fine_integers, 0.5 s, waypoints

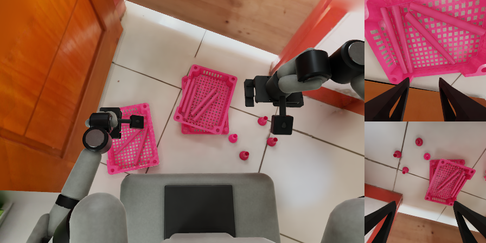R 361 -173 336, 2 1 -100, 2 100 1, 89. L 357 283 101, 3 7 -100, -100 -2 -3, 47. Camera 121 57 942, 30 -2 -95, -1 -100 1
36116,-17328,33599,338,31250,223,8911,35706,28252,10124,-21947,21549,426,4662

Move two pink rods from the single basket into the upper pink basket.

36116,-17328,33599,338,31250,223,8892,41110,27150,8850,-23218,19888,1586,4786
